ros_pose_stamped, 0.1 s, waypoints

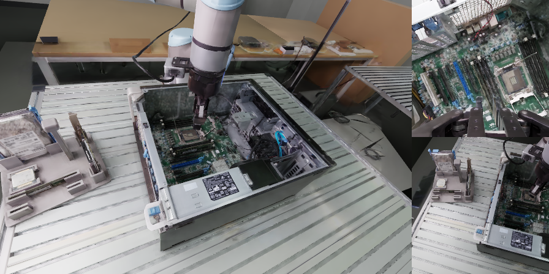R 406 -87 159, -1 1 -100, -92 39 2, 18. Camera 727 -264 500, -57 38 -73, 39 91 18
pose: {position: {x: 0.4057, y: -0.0871, z: 0.1591}, orientation: {x: 0.553, y: -0.833, z: -0.008, w: 0.003}}
gripper: {position: 0.0179}

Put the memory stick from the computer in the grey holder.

pose: {position: {x: 0.4084, y: -0.0807, z: 0.1291}, orientation: {x: 0.662, y: -0.749, z: -0.003, w: 0.001}}
gripper: {position: 0.0181}
